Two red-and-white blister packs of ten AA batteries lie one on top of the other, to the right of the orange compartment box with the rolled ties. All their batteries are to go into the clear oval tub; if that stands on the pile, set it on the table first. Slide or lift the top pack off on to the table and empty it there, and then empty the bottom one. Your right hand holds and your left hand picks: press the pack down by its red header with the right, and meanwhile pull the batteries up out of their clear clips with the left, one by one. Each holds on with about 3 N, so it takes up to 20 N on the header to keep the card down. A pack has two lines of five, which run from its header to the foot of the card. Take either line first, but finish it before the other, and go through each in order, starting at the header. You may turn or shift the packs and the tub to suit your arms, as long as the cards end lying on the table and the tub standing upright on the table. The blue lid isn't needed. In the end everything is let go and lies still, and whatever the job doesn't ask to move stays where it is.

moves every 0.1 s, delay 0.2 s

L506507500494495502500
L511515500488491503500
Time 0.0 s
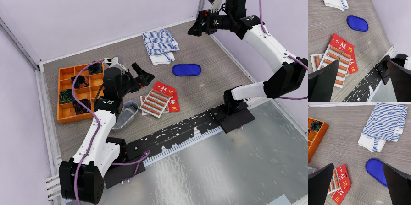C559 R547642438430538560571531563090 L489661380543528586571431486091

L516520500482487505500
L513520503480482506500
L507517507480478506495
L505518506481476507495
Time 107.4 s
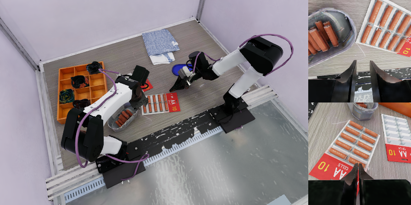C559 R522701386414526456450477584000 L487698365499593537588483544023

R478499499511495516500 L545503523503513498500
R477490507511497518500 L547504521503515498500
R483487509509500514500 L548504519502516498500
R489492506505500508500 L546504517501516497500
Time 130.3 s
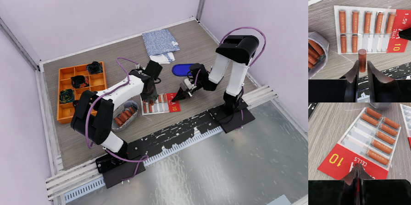C559 R524713380415526454448475582000 L493693371506589545596482522013

R531544488486509473500 L445503471497478503490
R532544487486509473500 L446505471497478503490
R531544488486509473500 L446506471497478503490
R531543488486509473500 L447506471497478503490
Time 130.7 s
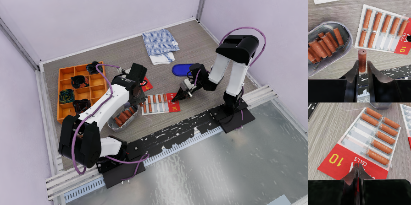C559 R524713380415526454448475582000 L480690366499588547590480540013

R531543489486509473500 L447507471496478503490
R531543488486509473500 L449509470496478502490
R531544488486509473500 L450510469496479502490
R531544488486508473500 L461523471490485502490
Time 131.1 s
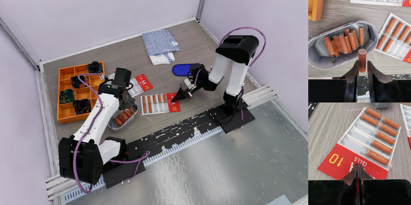C559 R524713380415526454448475582000 L465690360488588546579480558013

R531544489486509473500 L472535475484492501490
R531543488486509473500 L488548481477498499490
R532544487486508473500 L497555486473501498490
R531544487486508473500 L501542492480501498490
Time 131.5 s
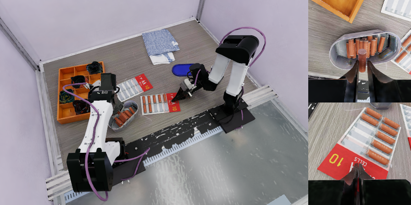C559 R524713380415526454448475582000 L454696354480592535569488571013

R531544488486509473500 L500526497488501499490
R532544486486508473500 L500510498496500499514
R532544487486508473500 L499503499500500500510
R531543488486509473500 L499502497499500500509
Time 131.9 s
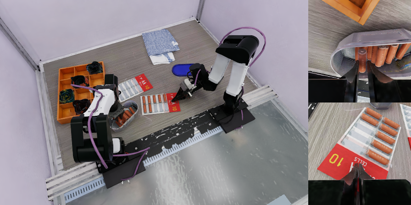C559 R524713380415526454448475582000 L454707353482597516570501572014

R531544488486509473500 L499502497
R532544487486508473500 L499502496
R531544488486509473500 L499502496
R531544488486508473500 L499489497506500500500
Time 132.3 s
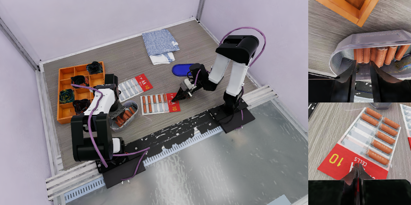C559 R524713380415526454448475582000 L455707353483597516570501572023

R532544487486508473500 L499478497513500501500
R531543488486508473500 L503467499518501501500
R532544487486508473500 L507463499519502501500
R532544486486508473500 L520469501513508500500
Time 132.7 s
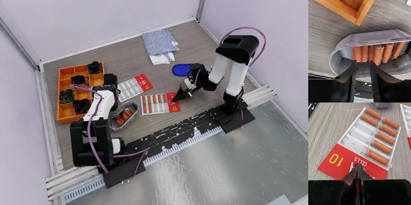C559 R524713380415526454448475582000 L454701355482594529570492571023

R532544486486508473500 L530474506508513500500
R532544487486508473500 L537477513506515500500
R531544488486508473500 L537477519507514501500
R531544487486508473500 L536488521503512502500
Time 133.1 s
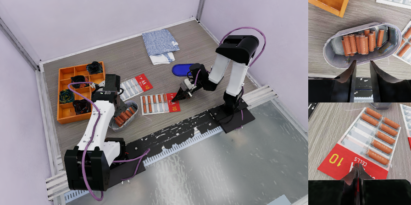C559 R524713380415526454448475582000 L463693356489589544580482557023

R532544487486508473500 L535496523500511503500
R532544487486508473500 L535503526498511503500
R532544487486508473500 L537505528498511503500
R532544486486508473500 L537505529500511503500
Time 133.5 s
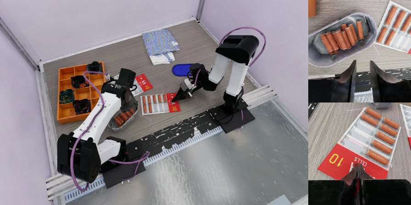C559 R524713380415526454448475582000 L475693360495591541590486542023

R532544487486508473500 L536507529501512502500
R532544487486508473500 L534512530501513502500
R531544487486508473500 L530518527500513502500
R532544486486508473500 L527518524500514501500
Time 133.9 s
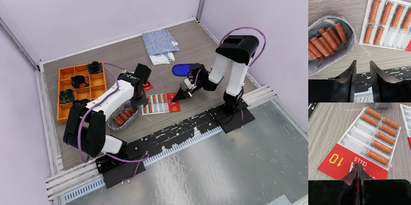C559 R524713380415526454448475582000 L486698366497593536595491530023

R532544487486508473500 L525514521500513500500
R532544487486508473500 L523509519501511499500
R532544487486508473500 L521506518502509499500
R532544486486508473500 L517503514502507498500
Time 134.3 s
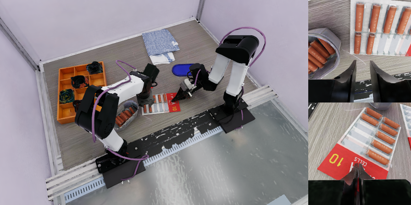C559 R524713380415526454448475582000 L491705371498595531598496519023

R532544486486508473500 L511503509501505499500
R532544487486508473500 L508503507501503499500
R531544488486508473500 L506504506500502500500
R531544488486508473500 L505505505
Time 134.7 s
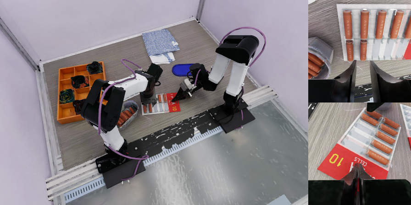C559 R524713380415526454448475582000 L494708373500595530599496514023

R532544486486508473500 L505506504499501500500
R532544486486508473500 L505505504
R532544486486508473500 L505503503
R531544487486508473500 L504500504
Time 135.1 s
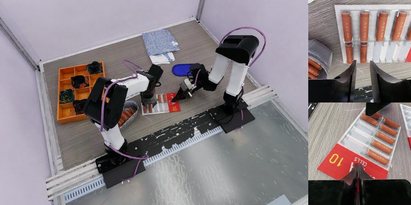C559 R524713380415526454448475582000 L494711373498596528599498513023

R531544488486508473500 L504498504
R531544488486509473500 L504498503
R532544487486509473500 L504498503
R532544487486508473500 L503498503
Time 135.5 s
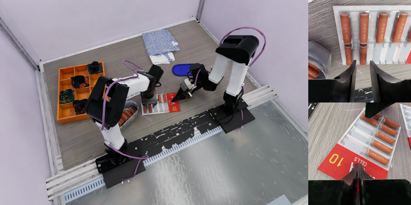C559 R524713380415526454448475582000 L495711373499596529599497513023

R531543488486509473500 L503498502
R531543488486509473500 L503498502
R532544487486508473500 L503498502
R531544488486509473500 L502498502
R531544488486509473500 L501499501
R531544487486508473500
R531543488486509473500
R531543488486509473500
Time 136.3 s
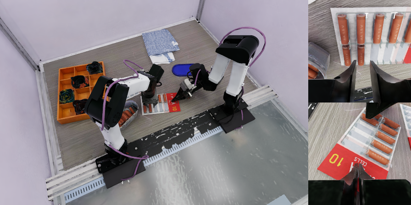C559 R524713380415526454448475582000 L495711374500596529599497513023

R532544487486508473500 L499507499497500502500
R531544488486509473500 L498513498495500503500
R531544488486509473500 L497517497494500503500
R531544487486508473500 L496518495494500503500
R531543488486509473500 L497513497496500502500
R531543489486509473500 L498510499
R532544488486509473500 L498506499499500501483
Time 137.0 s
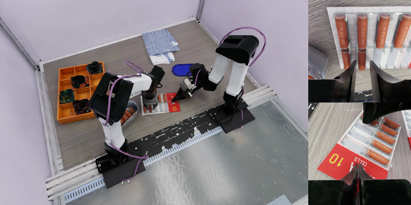C559 R524713380415526454448475582000 L495716373497597523599500512023

R531544488486509473500 L498505499499500501483
R531544487486508473500 L497505499499499501489
R531544487486508473500 L497505499499499501494
R531543488486509473500 L497505498499499501494
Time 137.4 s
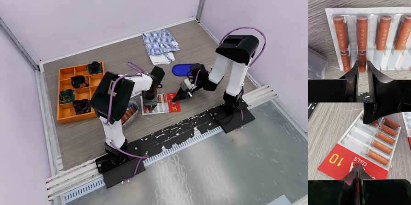C559 R524713380415526454448475582000 L495716373497597523599501512013

R532544487486508473500 L497505499499499501494
R532544487486508473500 L498497500501499500490
R531544488486508473500 L499489501503499498490
R532544487486508473500 L499477501507499497490
R532544487486508473500 L499465502510499495490
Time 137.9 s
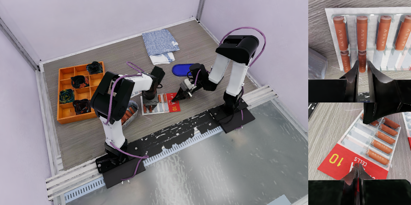C559 R524713380415526454448475582000 L495716373497597523599501512013

R532544486486508473500 L492450500513495493490
R532544486486508473500 L485441499515490491490
R532544487486508473500 L472446492512484492490
R531544488486508473500 L461457486508479493490
